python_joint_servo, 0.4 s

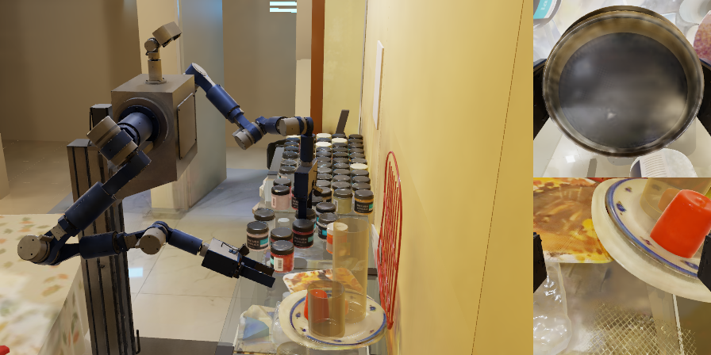R joints -138 70 119 -145 33 34 -14, 386 -396 81, 93 0 -38, 11 -96 27, 86. L joints -140 -114 145 -57 -30 103 -51, 461 45 65, 0 0 -100, -17 -99 0, 71. Camera 520 -1712 836, -10 93 -34, 99 11 0
right.servo_j([-2.412, 1.213, 2.086, -2.535, 0.578, 0.598, -0.243])
right.gripper.move(0.086)
left.servo_j([-2.445, -1.988, 2.526, -0.998, -0.518, 1.803, -0.883])
left.gripper.move(0.071)

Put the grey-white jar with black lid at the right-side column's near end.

left.servo_j([-2.432, -1.957, 2.532, -1.085, -0.535, 1.854, -0.871])
left.gripper.move(0.050)
